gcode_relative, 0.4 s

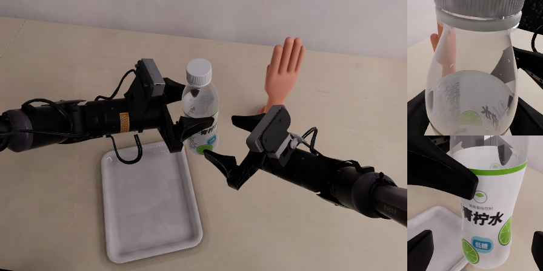R 325 -35 168, 40 87 -29, 91 -42 -2, 87. L 354 19 212, 49 -83 -28, -86 -51 1, 68. Camera -8 -58 694, 53 10 -84, 19 -98 0

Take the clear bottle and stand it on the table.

T1 G91 G1 X10.6 Y22.3 Z-7.4 A0.0 B0.0 C0.1 S85.7
T2 G91 G1 X0.0 Y0.0 Z0.0 A0.0 B0.0 C0.0 S62.9
